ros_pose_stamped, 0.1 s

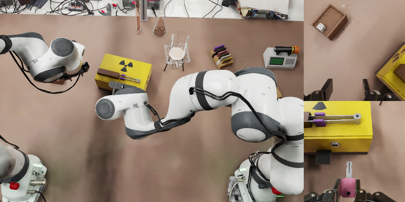R 287 74 149, 45 -11 -88, -25 -97 -1, 25. L 397 313 211, 27 16 -95, 50 -87 0, 51. Camera -198 -30 1184, 44 -1 -90, 2 -100 2
right_pose: {position: {x: 0.2871, y: 0.0739, z: 0.1494}, orientation: {x: 0.963, y: -0.123, z: 0.239, w: 0.026}}
right_gripper: {position: 0.0253}
left_pose: {position: {x: 0.3971, y: 0.3127, z: 0.2115}, orientation: {x: -0.955, y: -0.253, z: -0.152, w: 0.043}}
left_gripper: {position: 0.0505}

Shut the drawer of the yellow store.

right_pose: {position: {x: 0.3054, y: 0.1022, z: 0.1335}, orientation: {x: 0.964, y: -0.118, z: 0.237, w: 0.030}}
right_gripper: {position: 0.0000}
left_pose: {position: {x: 0.3895, y: 0.3268, z: 0.2187}, orientation: {x: -0.949, y: -0.265, z: -0.166, w: 0.047}}
left_gripper: {position: 0.0502}
